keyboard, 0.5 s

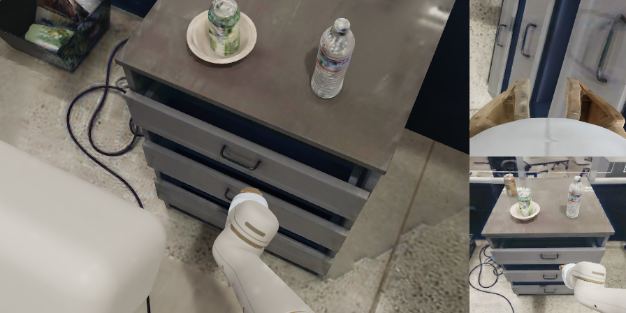R 34 1084 450, 5 81 59, 11 -59 80, 40. Camera 917, 0 89 46, 100 0 0

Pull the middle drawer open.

> a10 f55 w13 i5 q3
